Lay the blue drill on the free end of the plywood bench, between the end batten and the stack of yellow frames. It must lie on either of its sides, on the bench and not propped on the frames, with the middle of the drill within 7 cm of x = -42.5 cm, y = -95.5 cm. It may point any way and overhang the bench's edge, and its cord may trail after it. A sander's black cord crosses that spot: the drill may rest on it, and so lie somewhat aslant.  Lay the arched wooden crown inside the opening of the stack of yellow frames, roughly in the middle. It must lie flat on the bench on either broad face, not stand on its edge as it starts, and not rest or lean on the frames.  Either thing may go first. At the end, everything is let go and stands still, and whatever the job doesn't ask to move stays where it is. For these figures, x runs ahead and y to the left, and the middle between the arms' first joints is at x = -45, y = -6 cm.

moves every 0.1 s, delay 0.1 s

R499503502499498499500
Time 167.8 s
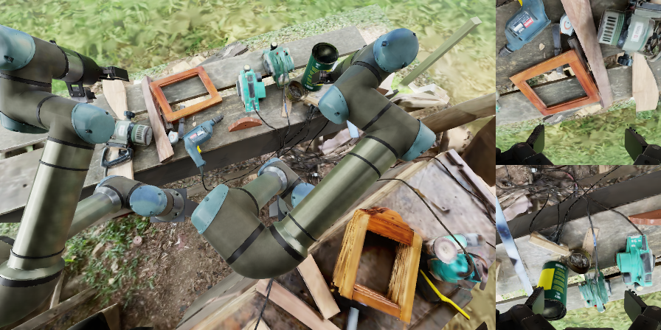C574 R573643366498588547400497501087 L392638368501587550400501500087

R494510508498492498500
R486522516496483496500
R477535524493473494500
R466547530491465492500
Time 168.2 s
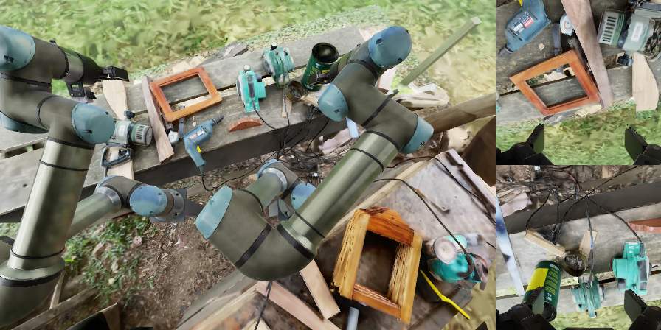C574 R570648369495590544401500488087 L392638368501587550400501500087

R454557533490459490500
R441566531490454489500
R429573526490451488500
R421579518491448488500
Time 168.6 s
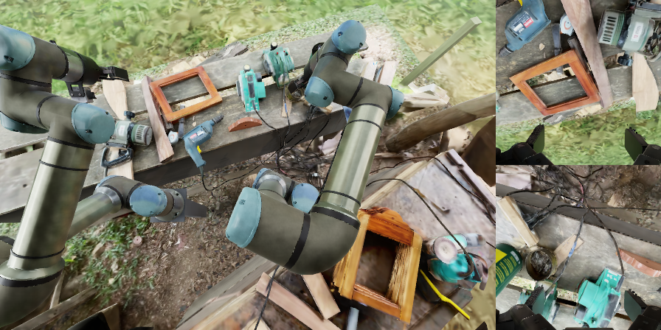C574 R552669381488596527421507439087 L392638368501587550400501500087

R415581508492448488500
R415580497492449488500
R418575487493453488500
R428568481494457490500
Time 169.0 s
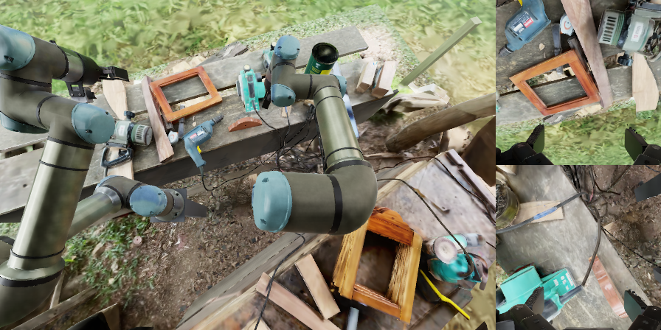C574 R526694384490599511468507405087 L392638368501587550400501500087

R440557478495464492500
R456544480496473494500
R473527485498483496500
R489512493499493498500
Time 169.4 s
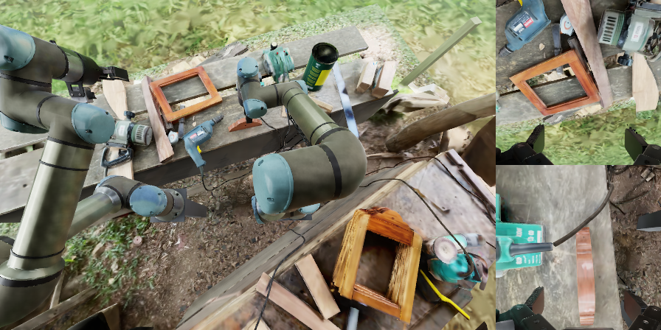C574 R501717377499600501518501402087 L392638368501587550400501500087

R497503498
hold
hold
hold
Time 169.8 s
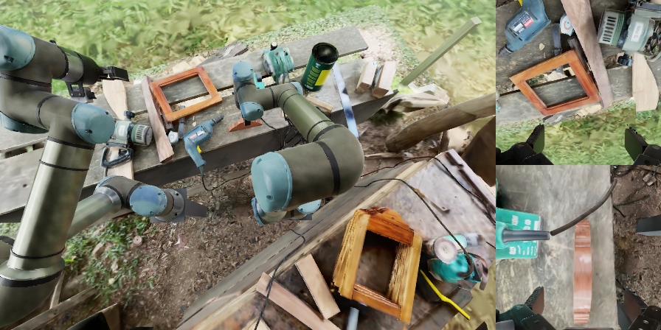C574 R499719375500600500522500402087 L392638368501587550400501500087

hold
R500506501500500500492
R501511501500500500492
R501515500500500500485
R502515499500500500492
R502515499500500500485
